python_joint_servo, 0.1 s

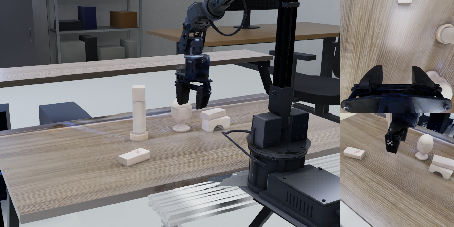R joints 0 0 29 0 61 74, 266 5 100, 2 1 -100, 97 26 2, 46. Camera -542 491 345, 85 -45 -28, -47 -88 0
arm.servo_j([-0.003, 0.005, 0.514, 0.007, 1.069, 1.287])
arm.gripper.move(0.046)

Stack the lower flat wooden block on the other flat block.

arm.servo_j([-0.132, 0.081, 0.433, 0.002, 1.087, 1.185])
